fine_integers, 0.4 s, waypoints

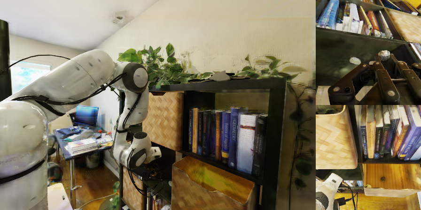R 559 114 146, 41 18 -90, -22 97 10, 21. Camera 16 -450 653, 72 69 -7, 69 -73 2
55936,11438,14624,-2670,26836,2035,2113

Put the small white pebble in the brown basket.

53070,2229,31948,-647,27116,759,4
